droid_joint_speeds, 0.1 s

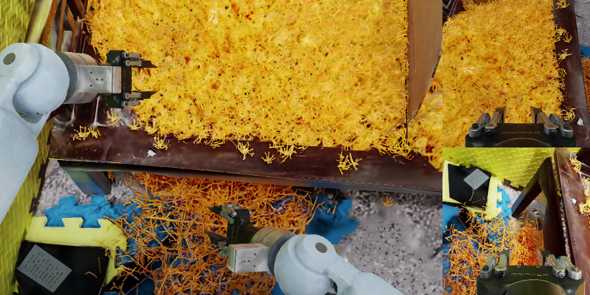R joints -63 70 -10 102 -41 -31 -33, 373 34 -21, 47 43 -77, 88 -22 42, 45. L joints 0 -50 36 -75 -2 5 55, 601 95 142, 25 -53 -81, -90 18 -40, 40. Camera 114 58 1286, 29 -5 -96, -17 -99 0

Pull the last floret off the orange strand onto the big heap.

[-0.11, 0.10, 0.11, 0.08, -0.12, 0.04, -0.10, 0.57, -0.02, 0.06, -0.04, -0.01, -0.02, 0.00, 0.02, 0.57]
